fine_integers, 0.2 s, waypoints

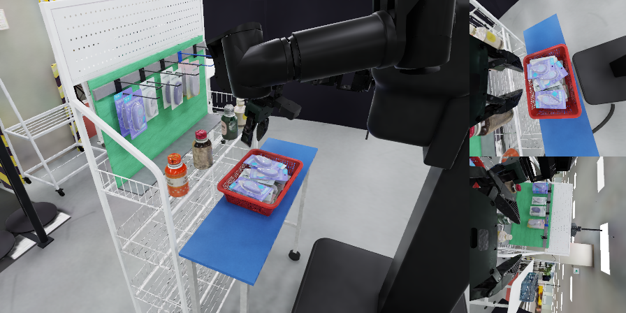R 340 -233 278, 99 15 7, 14 -99 9, 89. L 387 2 77, 17 -11 -98, 27 96 -6, 49. Camera 50 872 618, 36 -76 -54, -91 -42 0
34032,-23297,27767,-21026,-2471,-22594,8940,38655,233,7724,3932,29295,-1294,4887

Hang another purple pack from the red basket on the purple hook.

34032,-23297,27767,-21026,-2471,-22594,8940,38302,-1344,6871,4177,29617,-564,5032
